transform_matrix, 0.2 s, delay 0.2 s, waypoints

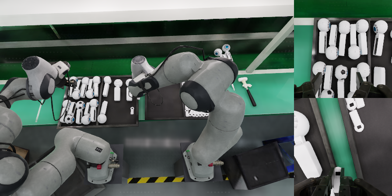R 409 58 89, 0 2 -100, -26 -97 -2, 15. L 375 481 247, 26 1 -96, 3 -100 0, 68. Camera -168 2 1109, 47 1 -89, -2 -100 -2
right matrix: 0.965 -0.261 0.002 0.409 -0.261 -0.965 0.025 0.058 -0.005 -0.024 -1.000 0.089; gripper: 0.015
left matrix: 0.964 0.033 0.264 0.375 0.032 -0.999 0.008 0.481 0.264 0.001 -0.965 0.247; gripper: 0.068

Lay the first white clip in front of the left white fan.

right matrix: 0.996 -0.085 -0.004 0.353 -0.085 -0.996 0.003 0.167 -0.004 -0.003 -1.000 0.095; gripper: 0.000
left matrix: 0.965 0.029 0.259 0.375 0.030 -1.000 0.002 0.481 0.259 0.006 -0.966 0.246
